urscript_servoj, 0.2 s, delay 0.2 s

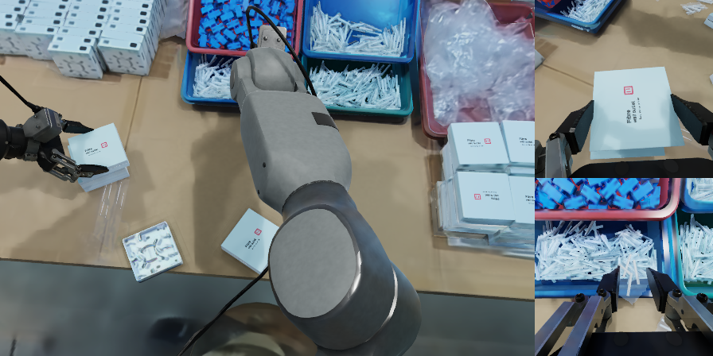R joints -142 -77 80 51 139 -30 17, 796 -77 70, 54 13 -83, 22 -98 -1, 34. L joints -30 -25 80 -99 -76 23 17, 563 182 71, 46 -53 -72, -76 -65 0, 84. Camera 240 -239 852, 41 12 -90, 28 -96 0
servoj([-2.4698, -1.3468, 1.3927, 0.8968, 2.4233, -0.5268, 0.2966]) # right
rq_move(168) # right
servoj([-0.5253, -0.4283, 1.3955, -1.7276, -1.3197, 0.4079, 0.2949]) # left
rq_move(42) # left

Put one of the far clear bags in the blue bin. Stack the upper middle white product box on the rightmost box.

servoj([-2.4780, -1.3758, 1.3972, 0.8487, 2.4229, -0.5351, 0.2903]) # right
rq_move(255) # right
servoj([-0.5302, -0.4034, 1.4001, -1.7104, -1.2967, 0.3856, 0.3470]) # left
rq_move(147) # left
